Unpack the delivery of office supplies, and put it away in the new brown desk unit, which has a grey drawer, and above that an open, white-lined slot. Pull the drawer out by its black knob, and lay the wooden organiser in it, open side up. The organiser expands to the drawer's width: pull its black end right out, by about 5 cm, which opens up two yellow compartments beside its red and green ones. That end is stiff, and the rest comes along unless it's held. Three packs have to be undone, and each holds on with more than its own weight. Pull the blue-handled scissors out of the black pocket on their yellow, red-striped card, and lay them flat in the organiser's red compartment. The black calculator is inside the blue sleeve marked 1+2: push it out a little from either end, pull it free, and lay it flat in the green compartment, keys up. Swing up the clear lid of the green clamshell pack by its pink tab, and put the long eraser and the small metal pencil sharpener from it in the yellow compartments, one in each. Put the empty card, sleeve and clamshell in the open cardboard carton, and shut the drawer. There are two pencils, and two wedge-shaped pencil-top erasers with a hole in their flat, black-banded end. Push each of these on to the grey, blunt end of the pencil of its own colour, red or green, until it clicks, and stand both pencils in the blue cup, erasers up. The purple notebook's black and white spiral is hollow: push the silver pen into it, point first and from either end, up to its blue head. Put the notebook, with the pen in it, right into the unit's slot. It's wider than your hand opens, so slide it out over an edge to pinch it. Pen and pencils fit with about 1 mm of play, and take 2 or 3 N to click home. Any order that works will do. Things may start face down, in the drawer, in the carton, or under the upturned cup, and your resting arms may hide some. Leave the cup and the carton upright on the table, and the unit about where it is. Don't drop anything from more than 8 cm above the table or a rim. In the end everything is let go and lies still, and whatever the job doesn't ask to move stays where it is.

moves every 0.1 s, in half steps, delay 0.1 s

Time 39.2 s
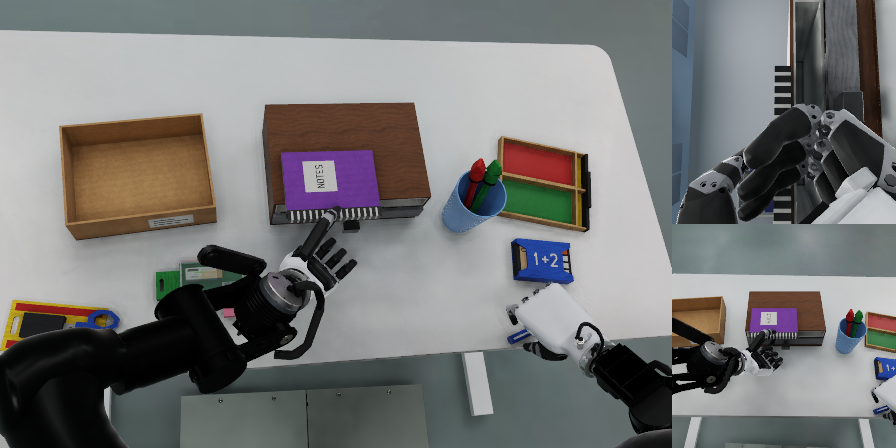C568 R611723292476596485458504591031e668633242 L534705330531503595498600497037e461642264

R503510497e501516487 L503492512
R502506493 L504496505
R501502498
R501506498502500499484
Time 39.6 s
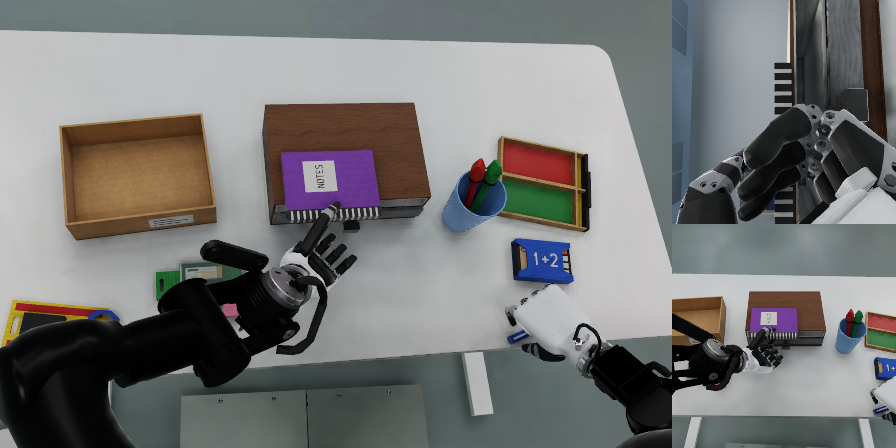C568 R612724292477596485459504591031e668635241 L534704331530502595498600498037e461641266

R501510498500500500484
R503510495
R501504498
R499502498500500500488 L500500500500500500466
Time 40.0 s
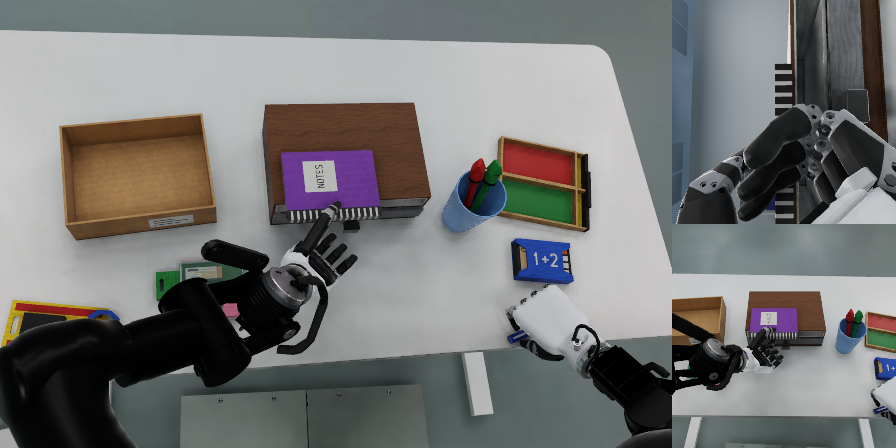C568 R612725292476596486459503591013e668636241 L534704331531502595498600498024e462641266

R501502498500500500488 L500500500500500500466
R501502498499500498493 L500500500500500500492
R501502498499500498493 L499500498500500500492
R501502498500500500493 L499500498500500500492
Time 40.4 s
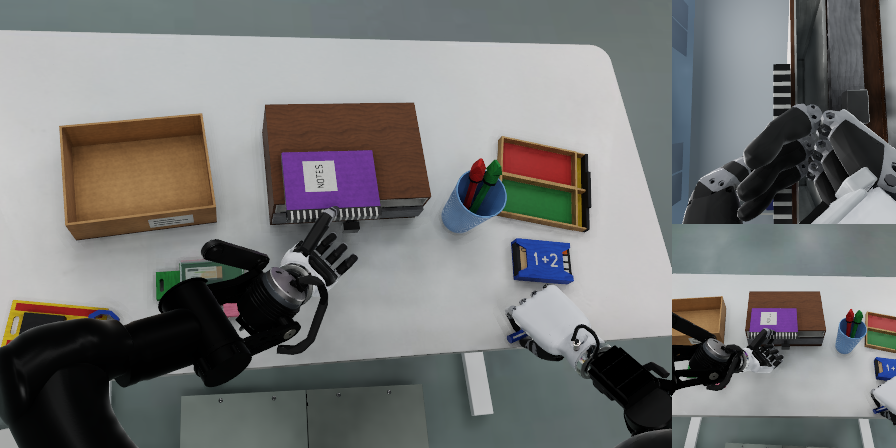C568 R612725292477596486459503591012e668636241 L534704331531502595498600499012e462641266

hold
hold
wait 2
R501502498499500498527
R501502498499502498527
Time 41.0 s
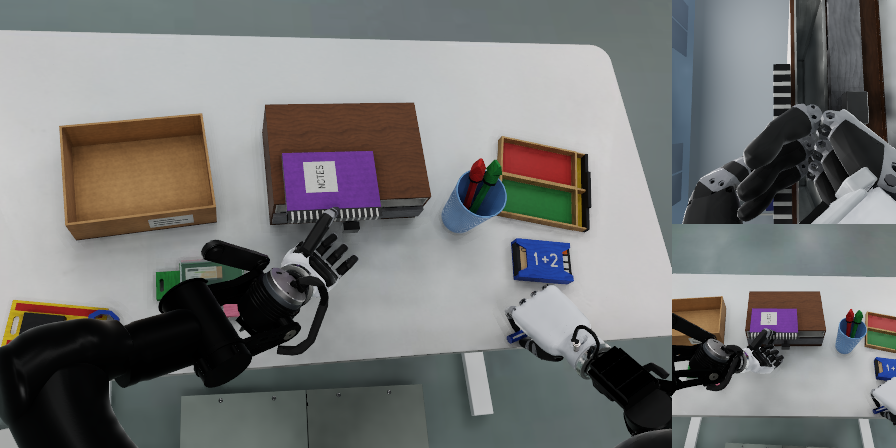C568 R612726292477596486459504591021e668636241 L534704331531502595498600498012e462641266

R498500499500502500516
R494496502
R496498501
R499498502
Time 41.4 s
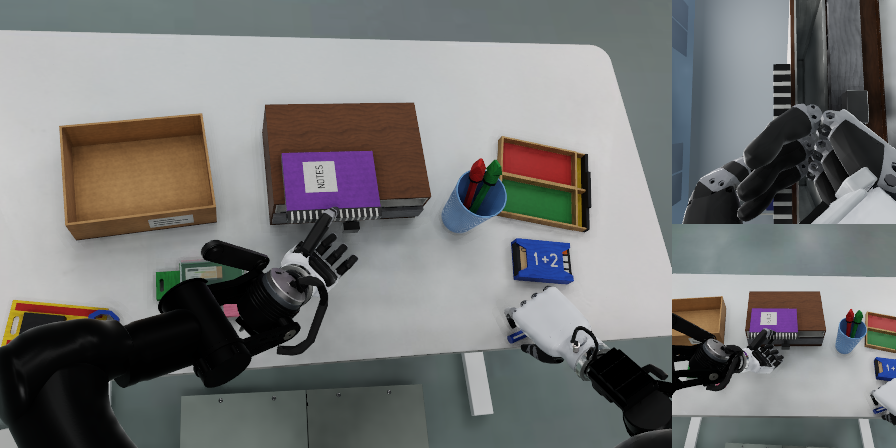C568 R612726292477596486459504591028e668635241 L534704331531502595498600498012e461640266

hold
R499468502499500502500 L502470499499500496492
R499438502 L502440499500498492492
R502426514493512537500 L525422493497494468492
R501432520484526573500 L549422481494490446492
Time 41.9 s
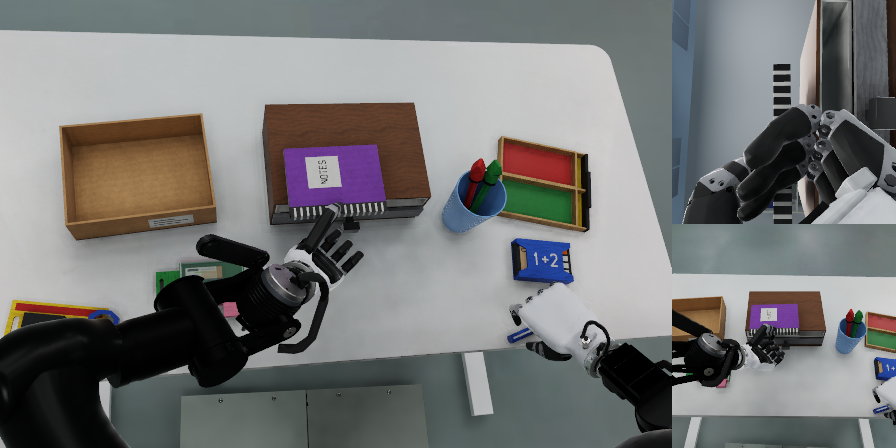C568 R608716291462591482461502592028e670629238 L537694330528500596510599497012e459640265

R520426542481532576500 L564432468493488442492
R514418552479530576500 L571442462491490444492
R507410564483530573500 L547470473494496469492
R503412565484528571500 L517496487498500492492
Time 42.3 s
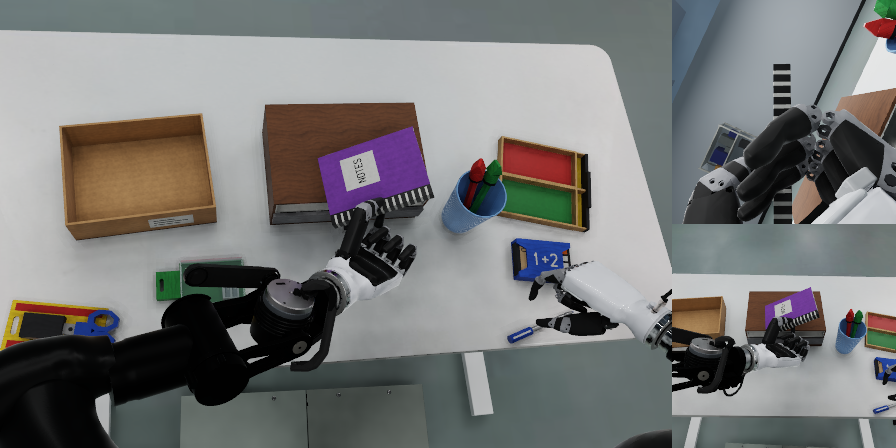C568 R609695303411543486485502599028e671623234 L549681325520496598544589495012e458643262

R495412566484526571500
R491414567482524569500 L504500499
R487416566482524571500 L504500499
R485416568482524571500 L504500499
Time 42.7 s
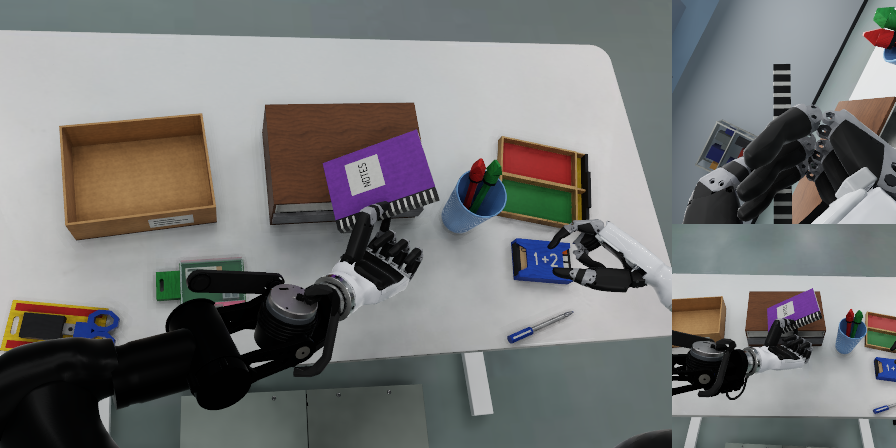C568 R607676317401489503501513599029e670628237 L549681325520496598544589495012e459644262

R479420566481526574500
R474420565482528578500
R469434554478526580500
R463444547479524582500e476580511 Le499490504
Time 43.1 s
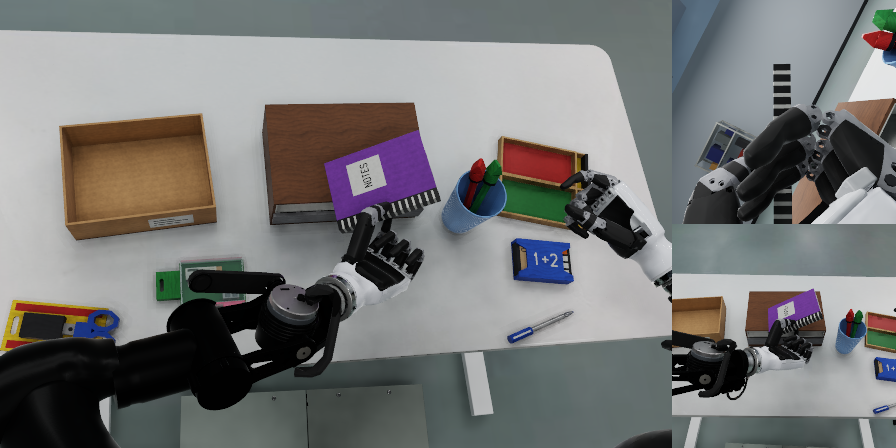C568 R603661329421443525509528595029e667638240 L549681325520495598545589495012e459644262

R459464534479526582500e466598505 Le500488506
R460480521477526585500 L499492502
R449504503482518563500
R442518491490512540500
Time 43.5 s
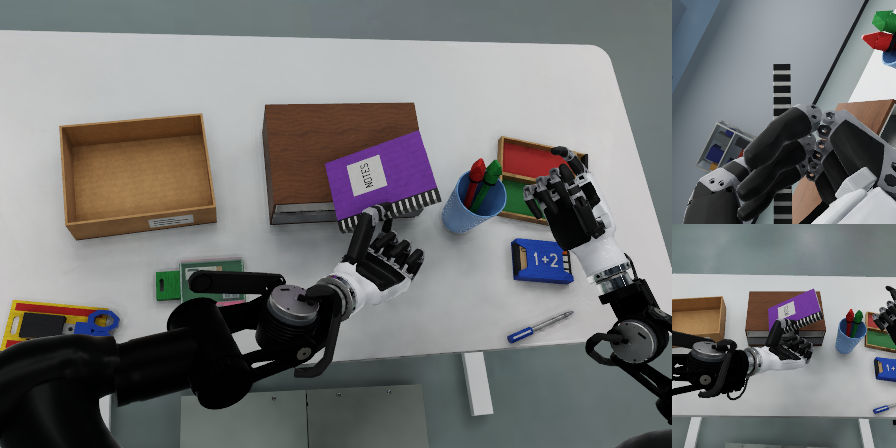C568 R595656335468417545506546589029e661654241 L549681325520495598545589495012e459643263

R465514493495506520500e462558490
R486506495498500507500e484528486
hold
hold
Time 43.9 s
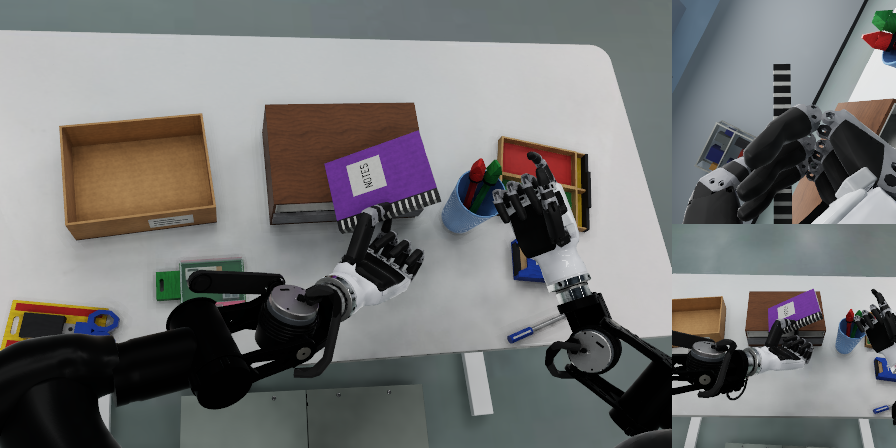C568 R591658334476415548504548588029e655663241 L549681325520495598545589495012e459642263

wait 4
R493502498
R489504497
R488506495
R493504496e487524481
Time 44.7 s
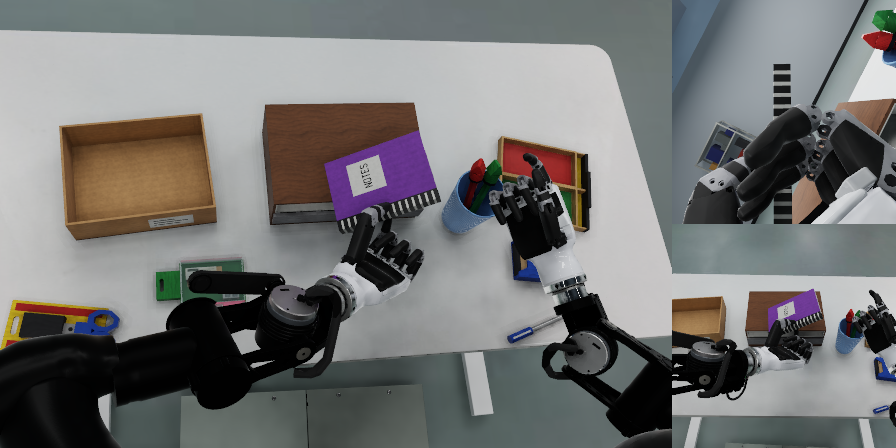C568 R589658333476415547504548588029e654664240 L549681325520495598545589495012e459642263

R491506498e482528478
R493510498
R494508500
R494508500
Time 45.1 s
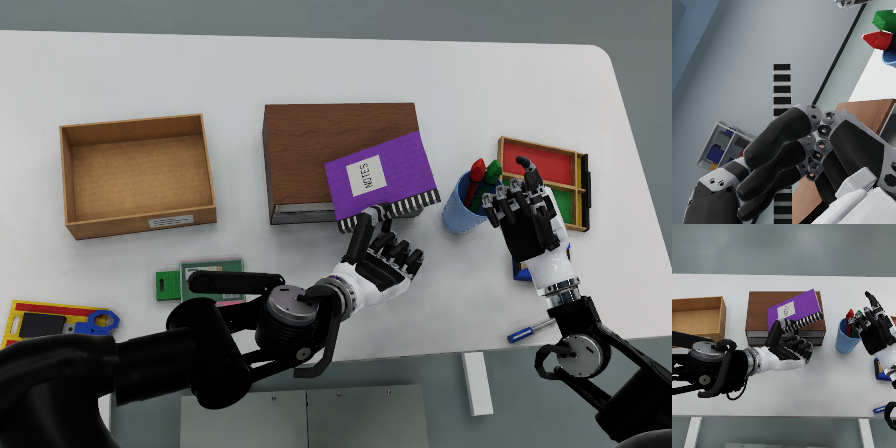C568 R587659333476415547503548588029e651668237 L549681325520495598545589495012e459642263

R489508499e484520486
R491506498e483522484
R496510499
R492510500
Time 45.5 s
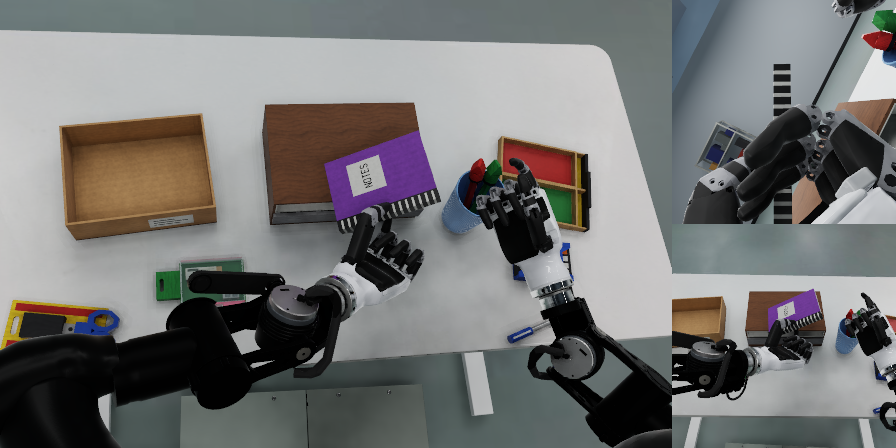C568 R585660332476415547503548588029e649671236 L549681325520495598545589495012e459642263

R494508500
R493508498
R491508498e482516488
R492508500e482518486
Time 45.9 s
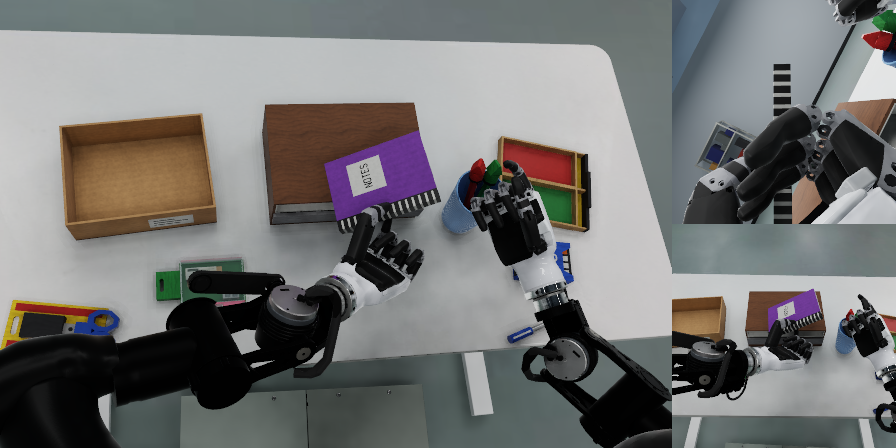C568 R583661332476415547503548588029e647672236 L549681325520495598545589495012e459642263

R499506502
R501504502
R502504501
R502504501
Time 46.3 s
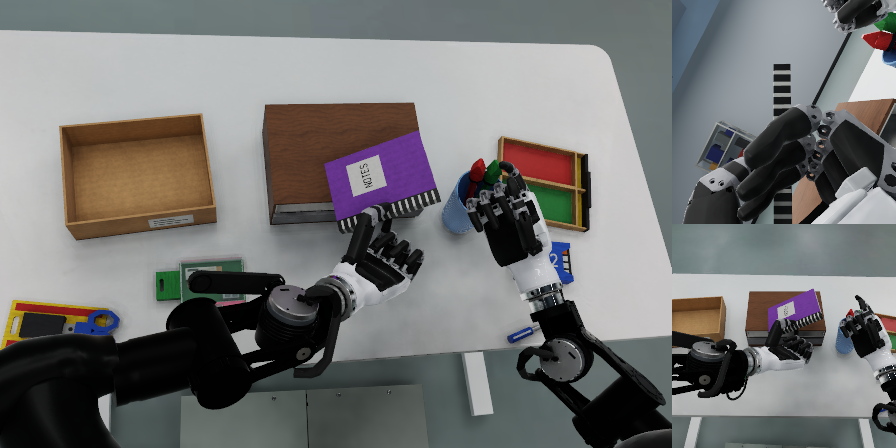C568 R583661332476415547503548588029e645674235 L549681325520495598545589495012e459642263

hold
hold
R484510496
R467518492
R458520489
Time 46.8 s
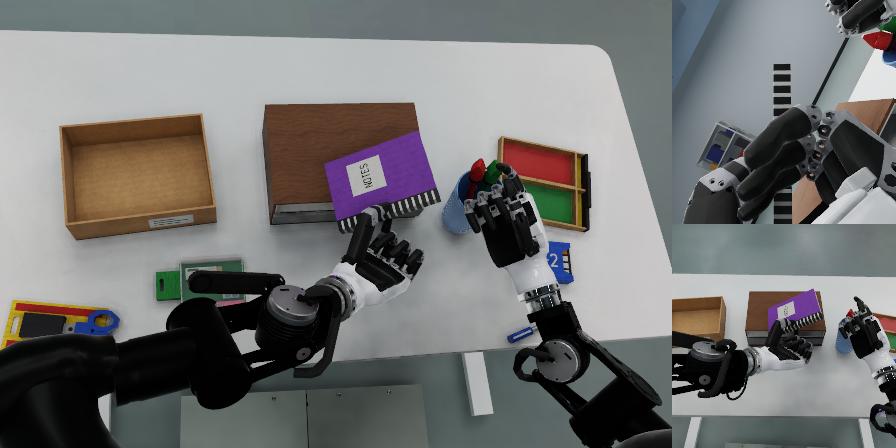C568 R579664331476415548504548588029e642676234 L549681325520495598545589495012e459642263

R458518491
R458518491e460524490
R460516490e459524488
R471516493
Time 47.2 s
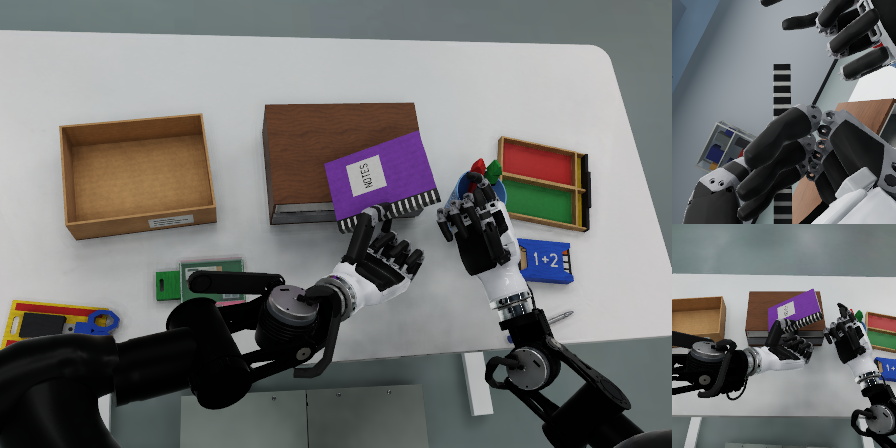C568 R571668329476415547504548588029e636679234 L549681325520495598545589495012e459642263

R480510495
R482508496
R482508496
R489504497e485508492
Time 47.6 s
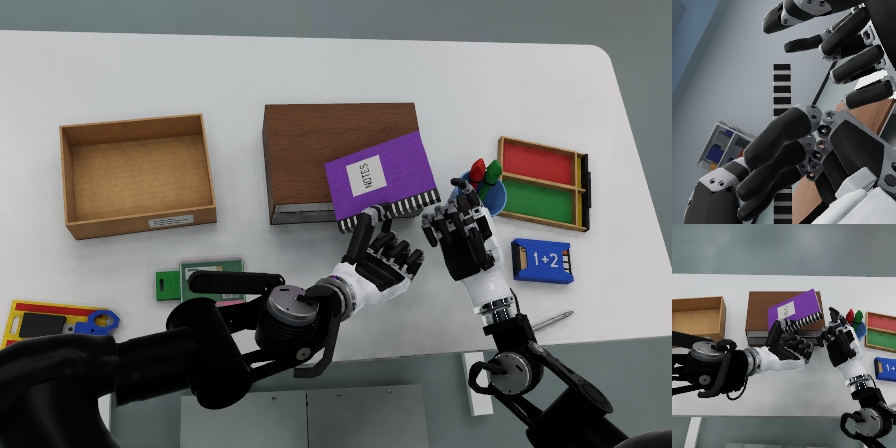C568 R568670328476416548504548587029e633681233 L549681325520495598545589495012e459642263

R496498499e490506492
hold
hold
hold
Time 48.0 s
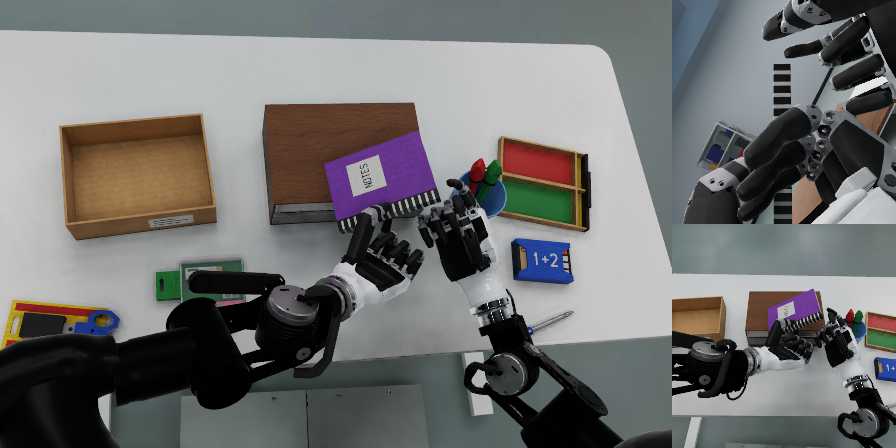C568 R568670328476415548504548588029e632682232 L549681325520495598545589495012e459642263

R493502498
R489504497
R489506497
R489506497
R493502498
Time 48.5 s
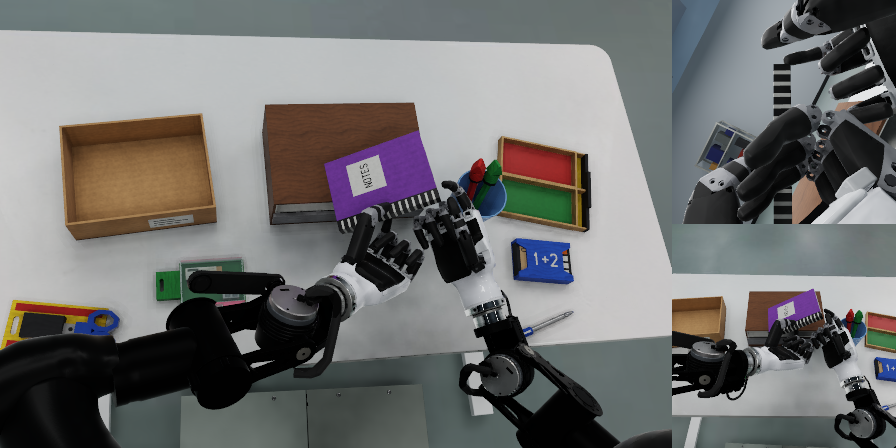C568 R566671327476415548504548587029e630682232 L549681325520495598545589495012e459642263

hold
hold
hold
R524486506
R551472513
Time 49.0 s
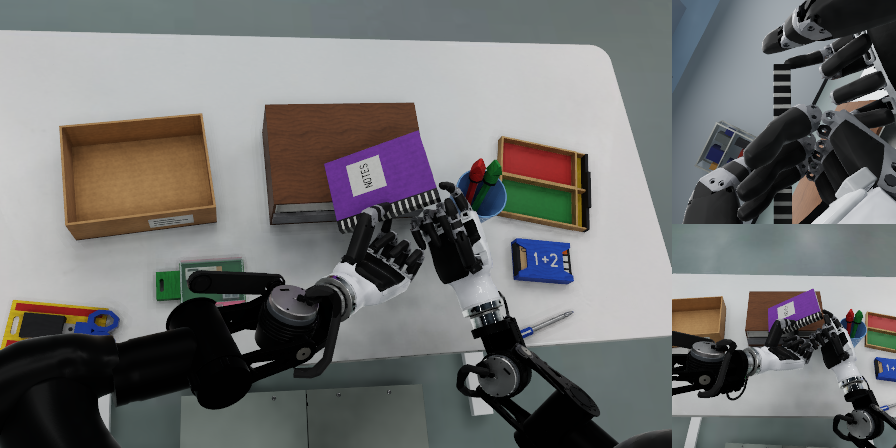C568 R569669328476415548503548587029e635679233 L549681325520495598545589495012e459642263

R559476511507490473500
R552486500514480444500
R557502489522476428500
R560516476524472421500
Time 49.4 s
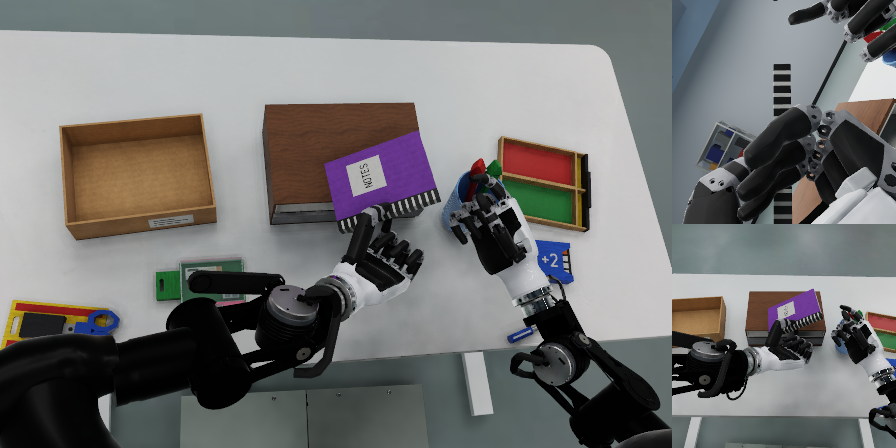C568 R578667327445424535506538592029e649670234 L549681325520495598545589495012e459642263

R563538464522472420500
R565546456522472420500
R567560449522474420500
R568566446522474421500
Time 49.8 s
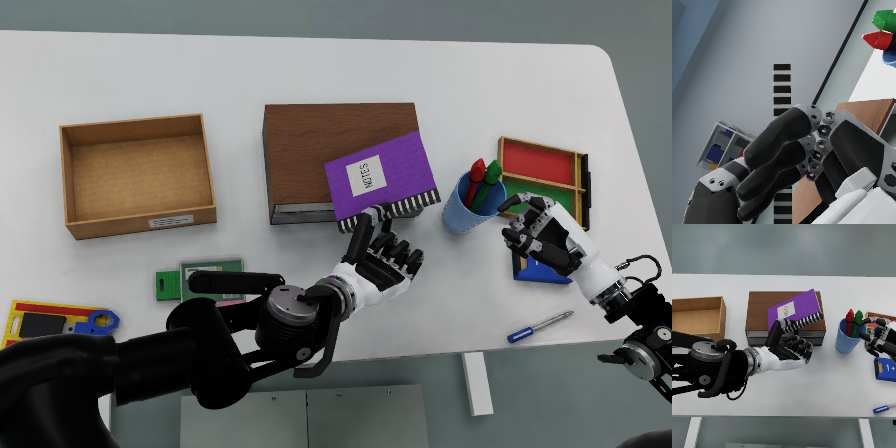C568 R591679316404473506501516599029e666648233 L549681325520495598545589495012e459642263

R563570443519476424500
R559570443520476428500
R552572440518474429496
R550574441517476427500
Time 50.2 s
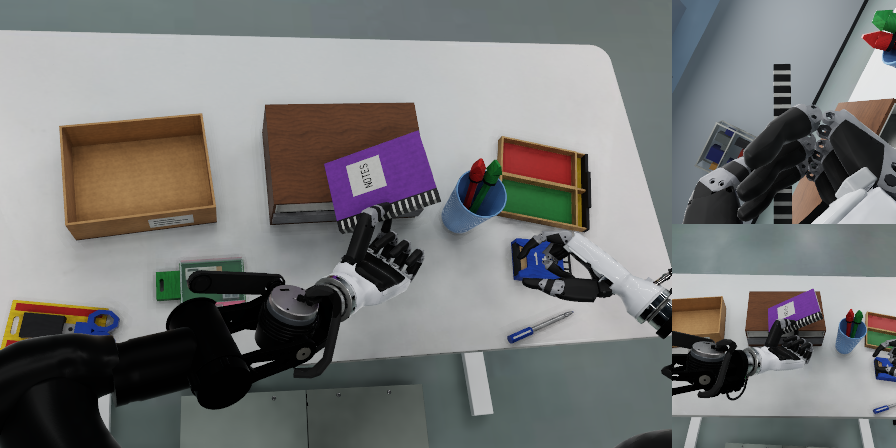C568 R603695304405529487487504599029e671635230 L549681325520495598545589495012e459642263

R545574444521474426500
R539574446521472424500
R530566457521474424500
R518558468521472424500
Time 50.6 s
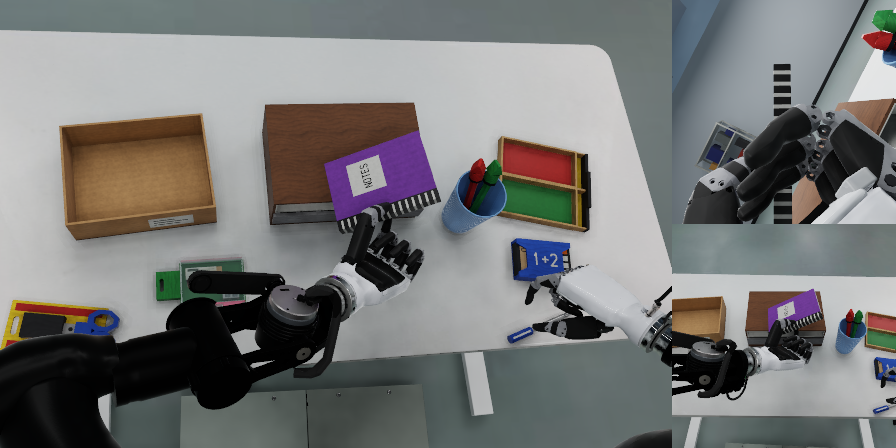C568 R611709295436574480471501596029e672630230 L549681325520495598545589495012e459642263

R505554482515478442500
R494550493512484461500
R493530498505492482500
R491508498
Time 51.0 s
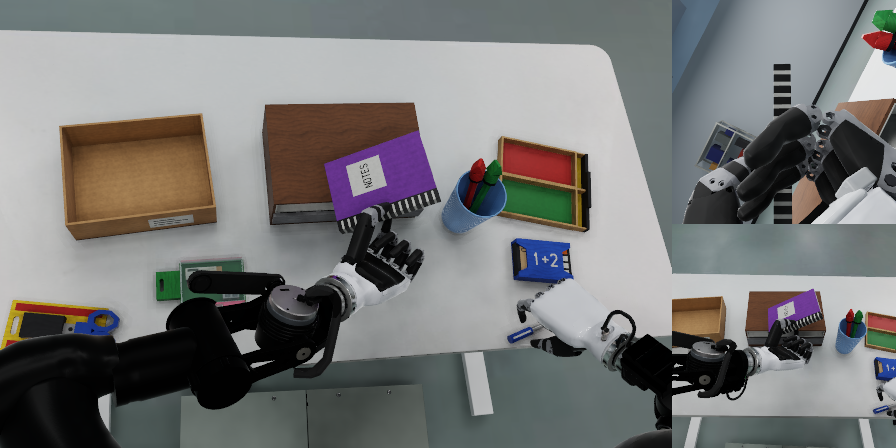C568 R612719292465592481460504591029e671635232 L549681325520495598545589495012e459642263

hold
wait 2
R500510500
R502516499
R501516498
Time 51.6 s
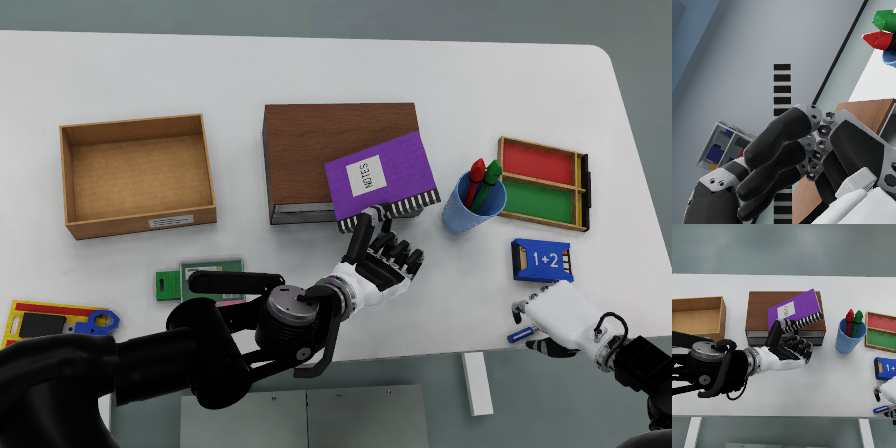C568 R612721292465592481460503591029e670637232 L549681325520495598545589495012e459642263

R501516498
R499516498
R499516498
R499510498
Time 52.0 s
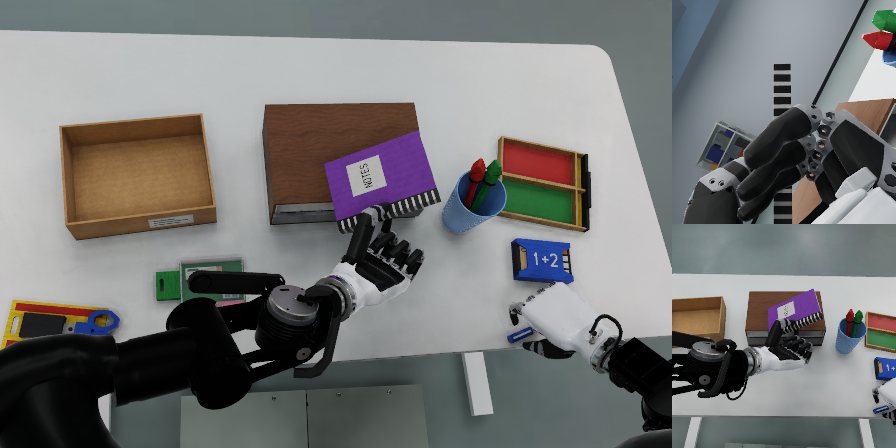C568 R612724292465592481460503592029e670638232 L549681325520495598545589495012e459642263

R501504498
hold
R501506498499500498485
R502512499499500498485
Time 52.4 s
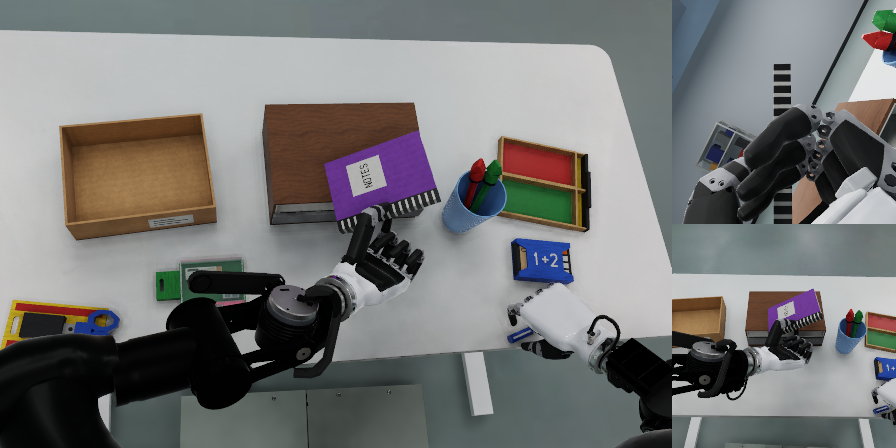C568 R612725292466592481460504591018e670639232 L549681325520495598545589495012e459642263

R501510498500500500495
R499504498
R499502498498500501487
R501502498498500501487
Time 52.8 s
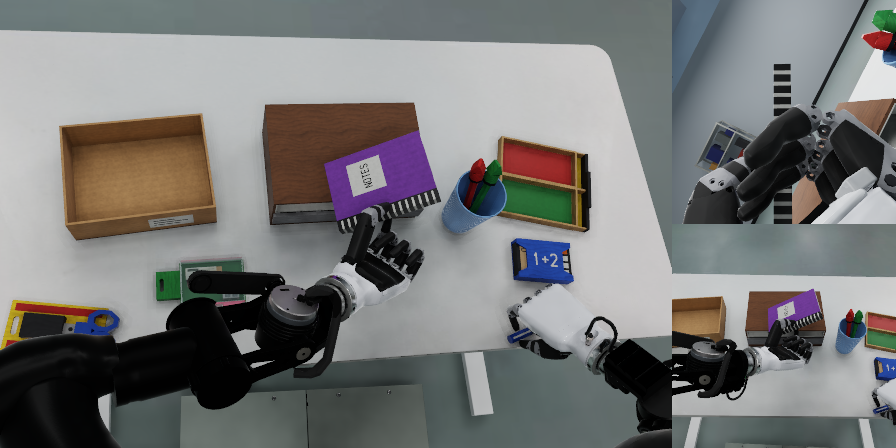C568 R612725292465592481460503591012e669640232 L549681325520495598545589495012e459642263

R502500499500500500493
R502500499500500500493
R502500499500500500493
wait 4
R500470500
R500440500499502502493
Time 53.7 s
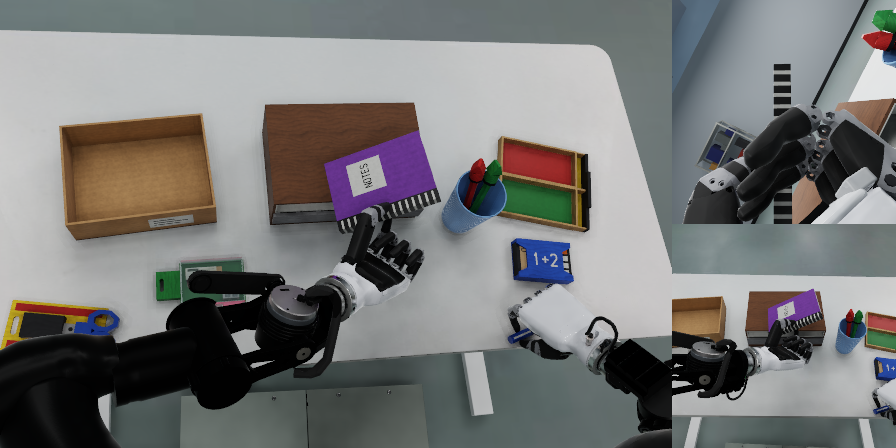C568 R612724291465592480460504591012e670637232 L549681325520495598545589495012e459642263

R497426513492514538493
R498430521484524571493
R512428538481528576493
R508422545480528578493
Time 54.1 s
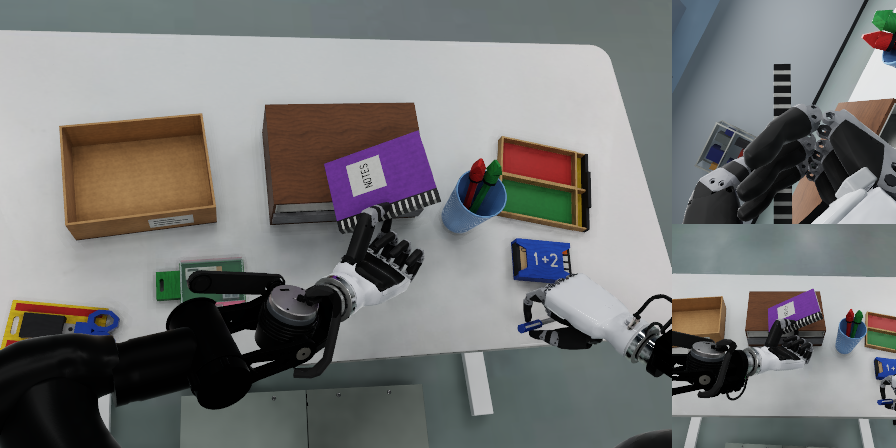C568 R610708295427565479473501596012e672630229 L549681325520495598545589495012e459642263

R502412560482528578493
R494412562481528574493
R489410565482526571493
R485410566484524571493
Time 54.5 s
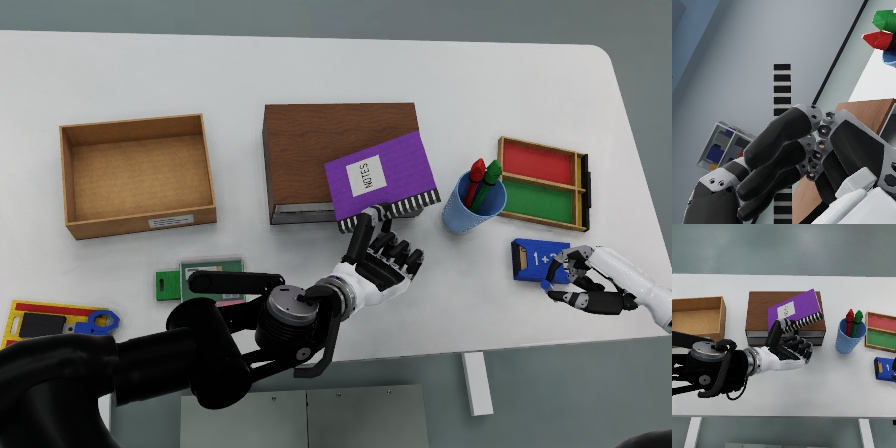C568 R609686309400505494495507600012e671635230 L549681325520495598545589495012e459642263

R481412567484524573493
R477412566483524573493
R473414568482524578493
R470416566482524579493
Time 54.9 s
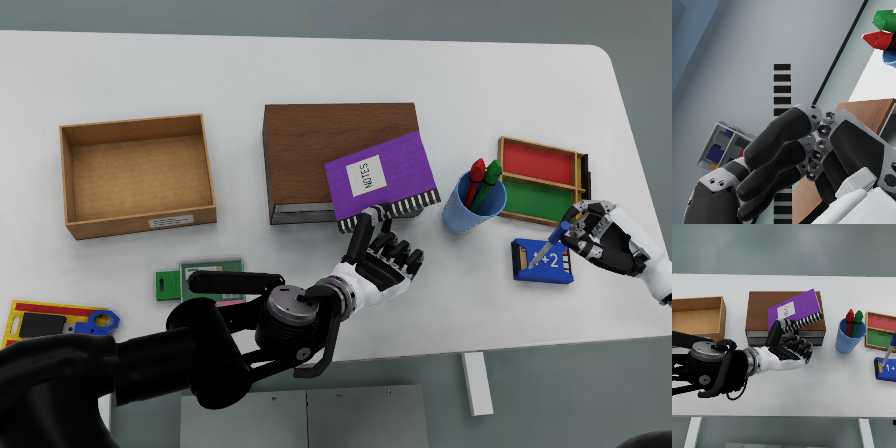C568 R606670322410458513506519598012e668644232 L549681325520495598545589495012e459642263

R466428557481526582493
R459434548481526584493
R455458531479524584493
R454470521480524586493
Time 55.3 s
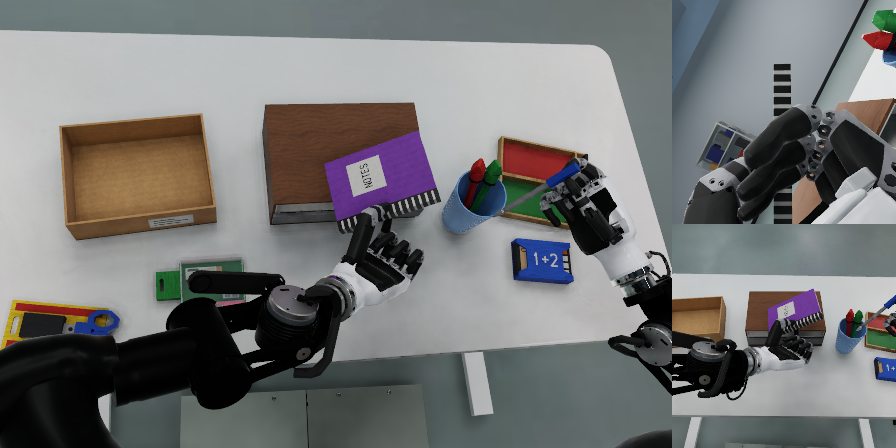C568 R599656334462417540508540591011e657661234 L549681325520495598545589495012e459642263

R447496504484518564493
R442512491491510544493e418578487
R465512493494504522493e447546487
R489502497498502509493
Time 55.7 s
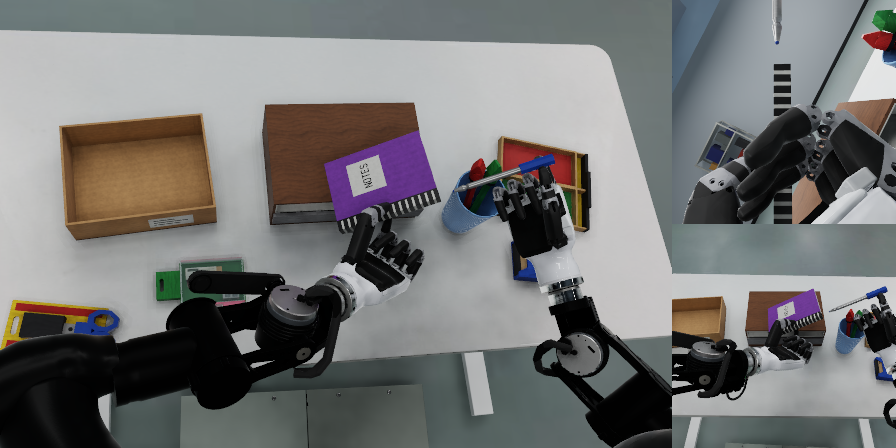C568 R591658334488413548503548588011e647673234 L549681325520495598545589495012e459642263

R498496499
R498496499
hold
hold
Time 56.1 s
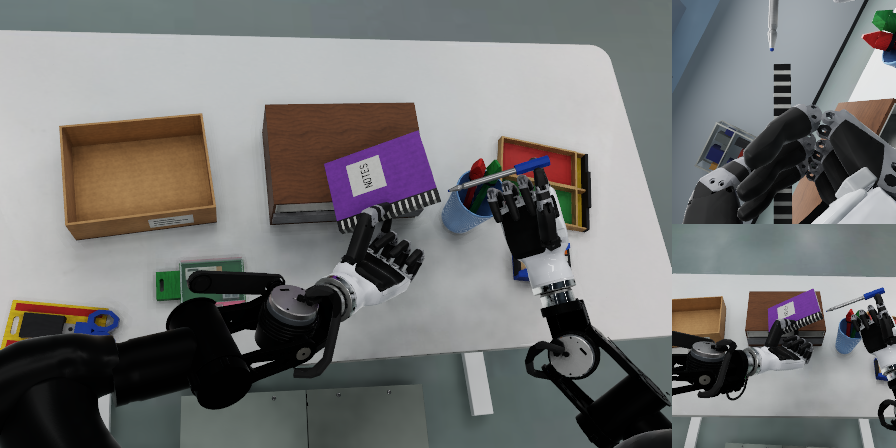C568 R591658333488413547503547588011e645674233 L549681325520495598545589495012e459642263

R493502498499498498493
R490504494
R490506494499498498493
R489506497
R487506497
R489504499e482514488
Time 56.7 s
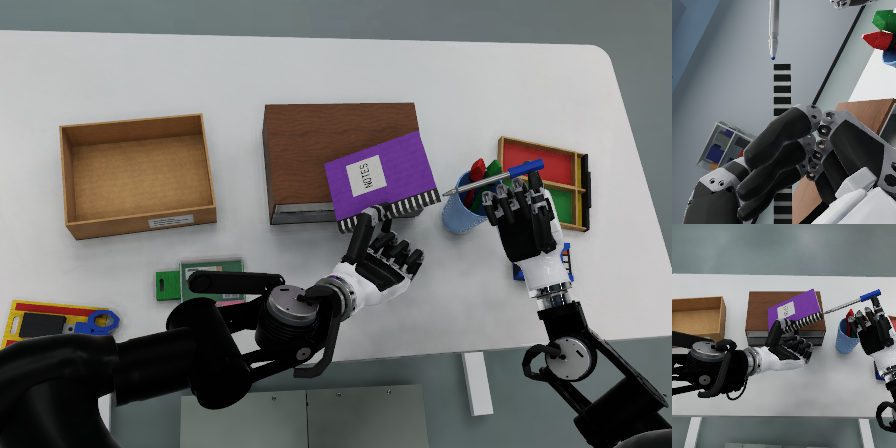C568 R588659333487413547503547588011e644675232 L549681325520495598545589495012e459642263

R491504498e480516487
R491508496
R491508498
R489508499
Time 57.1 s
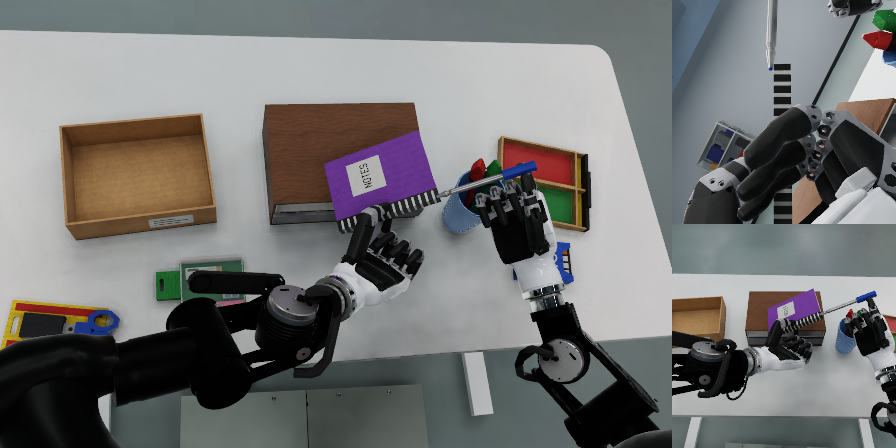C568 R587660332487413547503547588011e641677231 L549681325520495598545589495012e459642263

R487508497
R489504499
R491504498
R489506497e483512490
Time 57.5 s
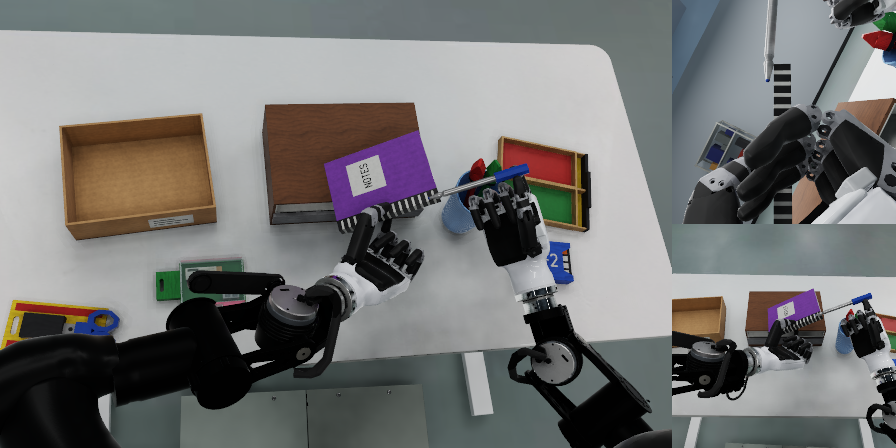C568 R585661332487413548503548588010e640678231 L549681325520495598545589495012e459642263

R489506499e480512489
R498504501
hold
hold
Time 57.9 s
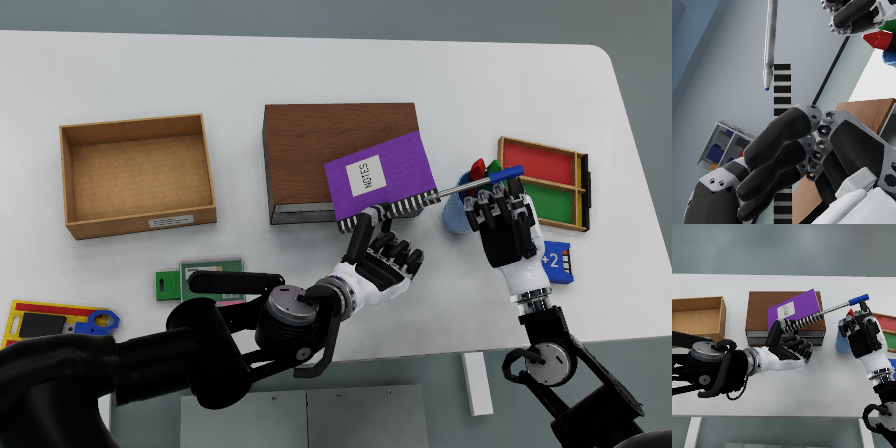C568 R584661331487413547503548588010e637680230 L549681325520495598545589495012e459642263

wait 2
R482510496
R464518491
R458522491
R461520492
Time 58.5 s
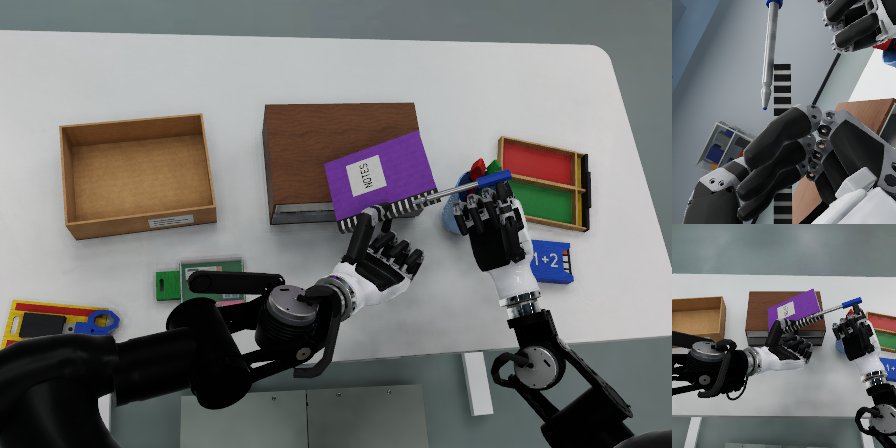C568 R579664330487413547503548588009e634681230 L549681325520495598545589495012e459642263

R461520492
R461520492
R469514494
R474512495
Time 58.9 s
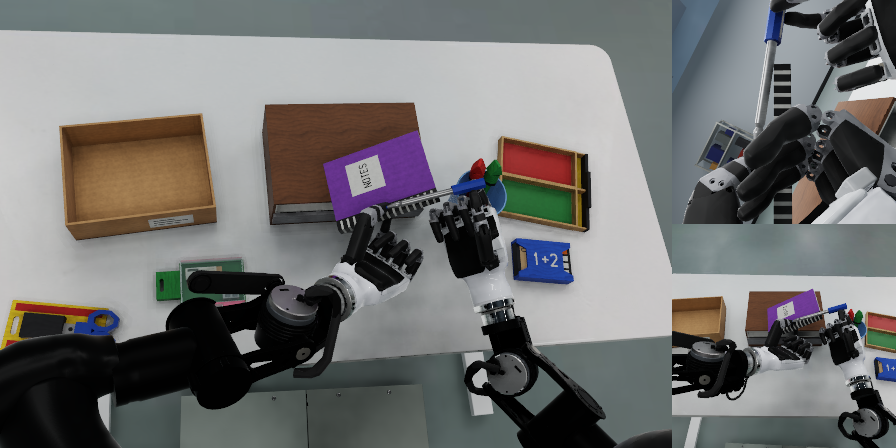C568 R573668329488413547504547588008e629683230 L549682325520496598544590495012e459642263

R471512493 L506498498
R469512492 L508498498
R487504497
R496500499
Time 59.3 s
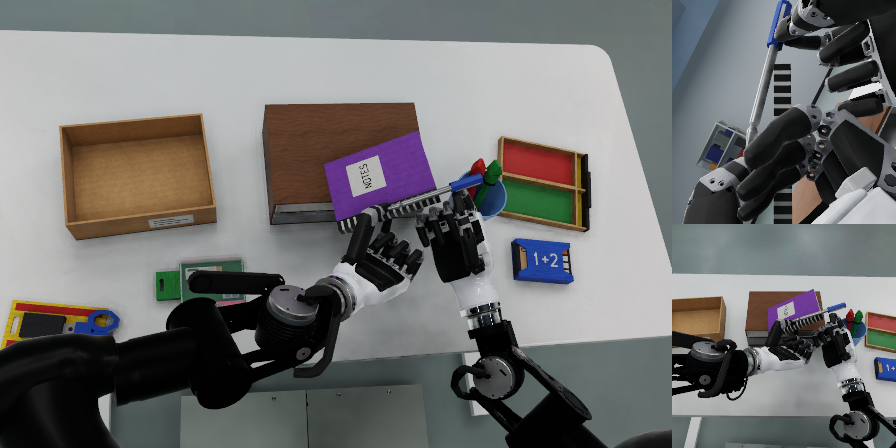C568 R568670328487413548503548588000e627684230 L549681325520496598545589495012e459642263

R500500500
hold
hold
hold
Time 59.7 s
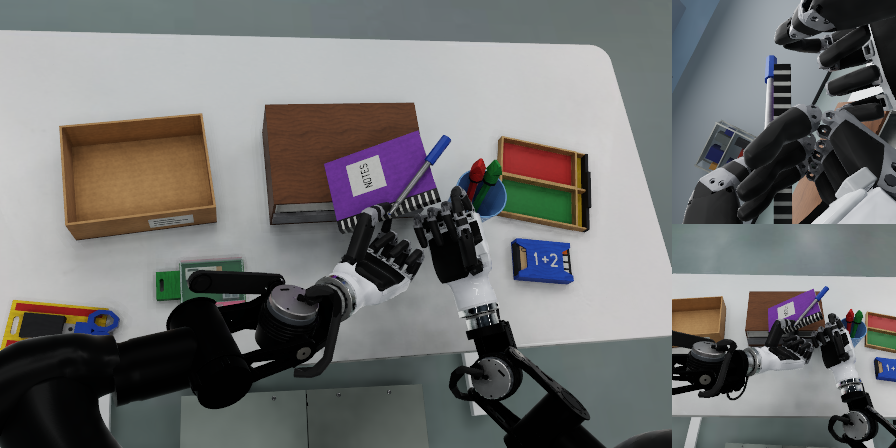C568 R568670328487413548503548588000e627684230 L549681325520496598545589495012e459642263

hold
hold
hold
hold
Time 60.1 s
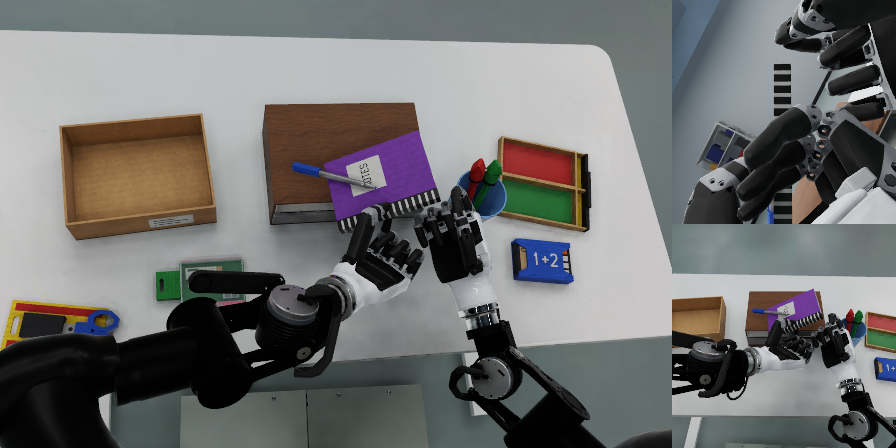C568 R568670328487413548503548588000e627684230 L549681325520496598545589495012e459642263

hold
hold
hold
hold
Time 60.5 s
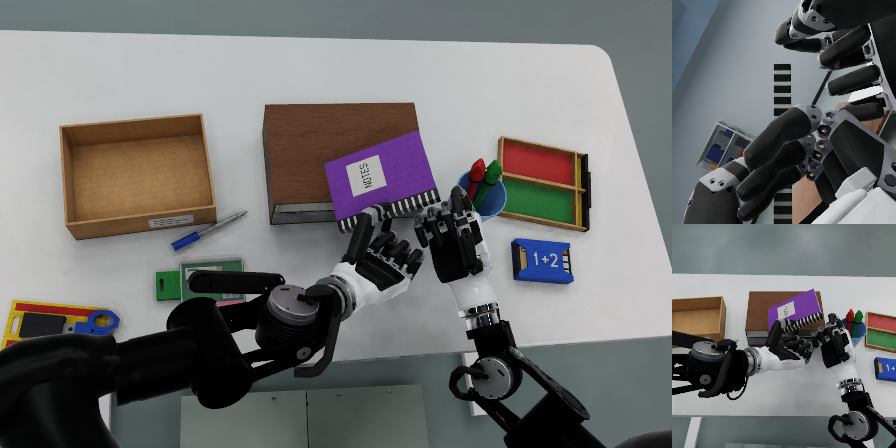C568 R568670328487413548503548588000e627684231 L549681325520496598545589495012e459642263

hold
hold
R524488506500500500514 L470514473501504504492
R549474512500500500511 L442528447504506507492
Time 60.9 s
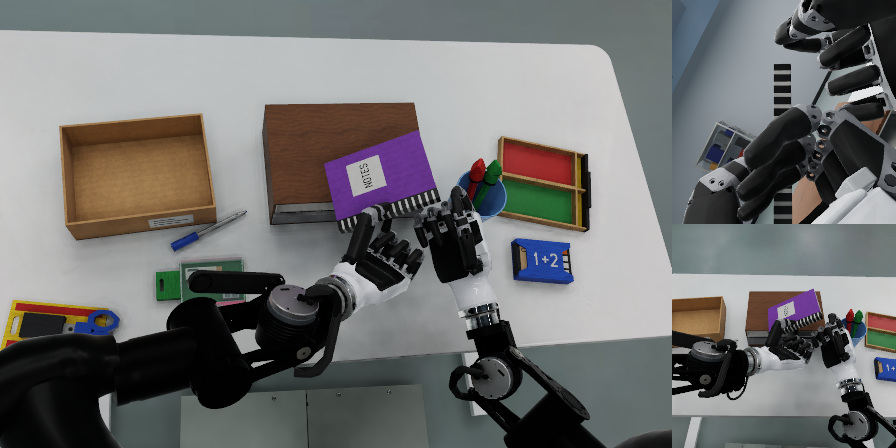C568 R570669328487413548503548588001e629683230 L548681323523494597544590495012e456642261

R562468514500500500517 L419540437504504507492
R561470512500500500513 L417538440504504507492
R561470512500500500518 L415542438503504510492
R559468513500500500514 L417540440503504510492
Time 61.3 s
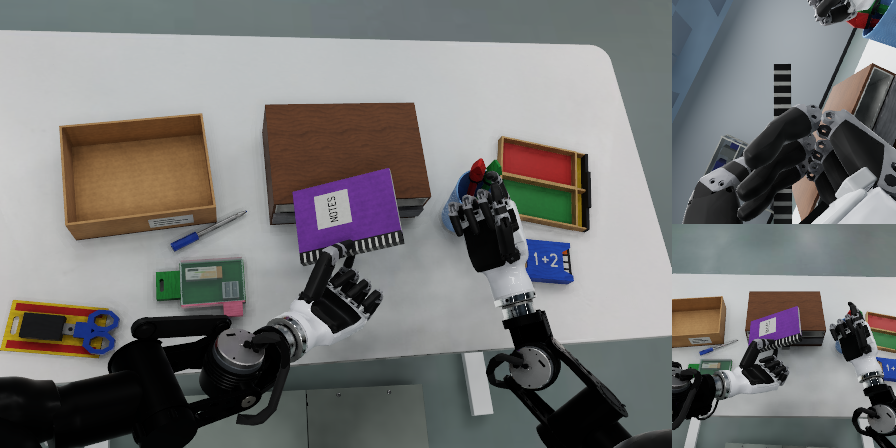C568 R582663331487413548502548588021e636680230 L534688310528491595539592497012e446639250

R535482507500500500508e516492491 L417540438502502508492
R511494501e500502492 L417540438504502507492
L419542437505504509492
L417542438503504510492
